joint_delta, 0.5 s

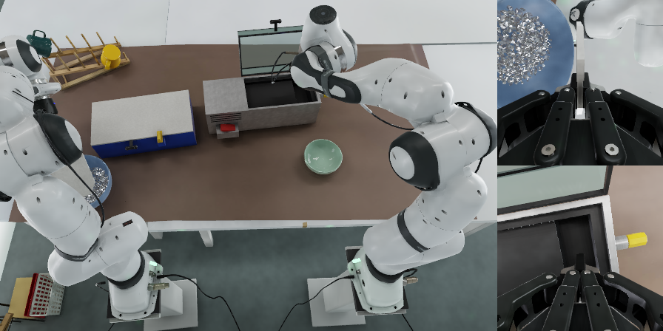R joints 4 7 17 -111 -10 128 32, 592 -189 179, 21 -2 -98, -7 -100 0, 0. L joints 27 8 -5 -107 5 60 95, 294 583 212, -77 -30 -56, -53 -19 83, 8. Camera -230 27 1163, 44 -1 -90, -2 -100 0

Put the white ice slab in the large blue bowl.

L500513495506516505506492
